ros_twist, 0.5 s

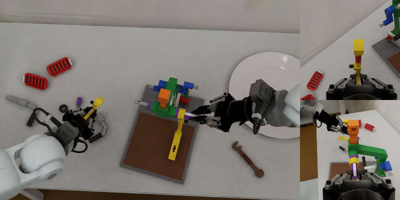R 469 -83 238, 14 69 -71, 98 -21 -1, 18. L 512 196 127, 74 -20 -65, -51 -79 -33, 12. Camera 113 -1 1092, 42 3 -91, 8 -100 0

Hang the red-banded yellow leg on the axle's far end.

right_twist: {linear: {x: 0.000, y: 0.000, z: 0.000}, angular: {x: 0.00, y: 0.00, z: 0.00}}
right_gripper: {position: 0.000}
left_twist: {linear: {x: -0.003, y: -0.110, z: 0.011}, angular: {x: -0.37, y: 0.05, z: 0.38}}
left_gripper: {position: 0.000}
